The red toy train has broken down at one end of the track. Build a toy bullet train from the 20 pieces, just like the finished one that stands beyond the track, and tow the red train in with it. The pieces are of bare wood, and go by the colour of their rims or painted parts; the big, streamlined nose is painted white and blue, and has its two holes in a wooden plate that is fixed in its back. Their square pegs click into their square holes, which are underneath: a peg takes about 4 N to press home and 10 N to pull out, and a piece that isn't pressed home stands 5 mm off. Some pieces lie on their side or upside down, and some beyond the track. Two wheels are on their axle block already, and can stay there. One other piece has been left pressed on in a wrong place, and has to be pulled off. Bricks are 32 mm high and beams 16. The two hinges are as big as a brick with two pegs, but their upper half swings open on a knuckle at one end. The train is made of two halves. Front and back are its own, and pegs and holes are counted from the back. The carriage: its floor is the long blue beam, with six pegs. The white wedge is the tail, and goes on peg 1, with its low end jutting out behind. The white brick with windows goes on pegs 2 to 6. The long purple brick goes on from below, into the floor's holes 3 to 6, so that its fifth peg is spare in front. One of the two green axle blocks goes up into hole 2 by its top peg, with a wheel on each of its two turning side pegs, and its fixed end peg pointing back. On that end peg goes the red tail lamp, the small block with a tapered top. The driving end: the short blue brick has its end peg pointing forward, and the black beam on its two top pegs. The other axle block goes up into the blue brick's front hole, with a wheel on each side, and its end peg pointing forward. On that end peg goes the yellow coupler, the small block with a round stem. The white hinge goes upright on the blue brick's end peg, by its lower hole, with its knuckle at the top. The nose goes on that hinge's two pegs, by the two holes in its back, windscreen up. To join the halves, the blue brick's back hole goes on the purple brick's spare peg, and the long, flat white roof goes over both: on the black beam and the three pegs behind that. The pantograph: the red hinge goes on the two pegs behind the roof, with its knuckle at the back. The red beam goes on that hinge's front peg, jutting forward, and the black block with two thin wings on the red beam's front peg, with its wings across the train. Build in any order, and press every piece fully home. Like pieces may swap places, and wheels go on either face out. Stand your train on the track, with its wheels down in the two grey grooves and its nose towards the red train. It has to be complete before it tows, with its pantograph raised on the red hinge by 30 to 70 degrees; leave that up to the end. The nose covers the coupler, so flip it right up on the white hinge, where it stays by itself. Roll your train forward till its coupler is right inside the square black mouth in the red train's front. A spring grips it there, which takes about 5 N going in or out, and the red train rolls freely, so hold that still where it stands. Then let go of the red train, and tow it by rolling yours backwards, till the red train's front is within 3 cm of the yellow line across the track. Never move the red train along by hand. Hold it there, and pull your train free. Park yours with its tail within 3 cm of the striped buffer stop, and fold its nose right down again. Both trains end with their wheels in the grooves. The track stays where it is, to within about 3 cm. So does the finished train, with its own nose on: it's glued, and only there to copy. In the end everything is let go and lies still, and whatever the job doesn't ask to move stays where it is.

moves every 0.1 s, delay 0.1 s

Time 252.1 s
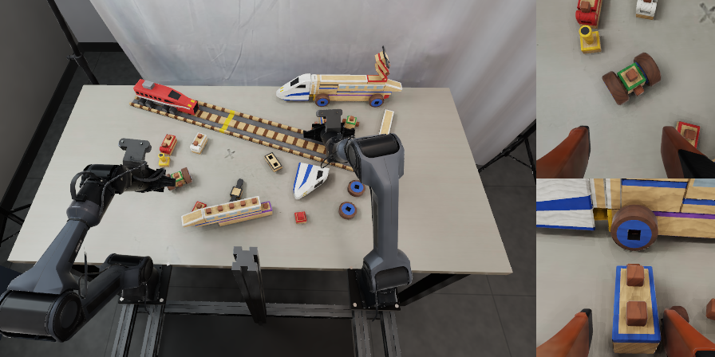C559 R542716432497550587600500504051 L420683361506587549599501487050

R504503499
R503502499
R502502499
R500501500
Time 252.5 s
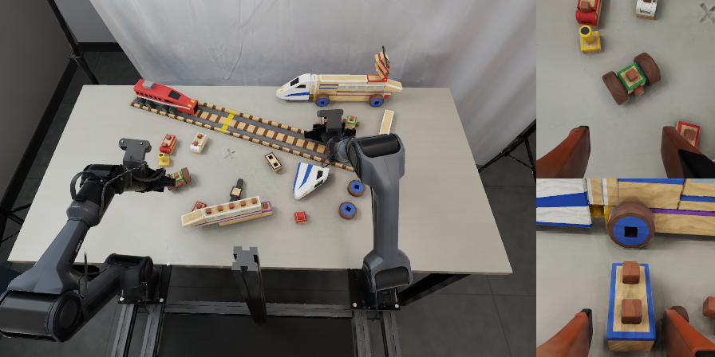C559 R543717432497551586600500504051 L420683361506587549599501487050

R500500500
hold
R500500500500499500466
R500500500500499500466
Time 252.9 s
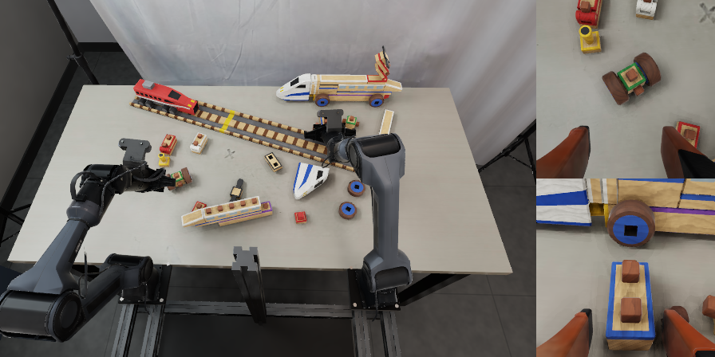C559 R543717432497551586600500504044 L420683361506587549599501487050

R500500500500500500481
R500500500500500500487
R500500500500500500487
R500500500500500500487
R499493500 L506490511501501499500
R499485500 L511481521503501498500
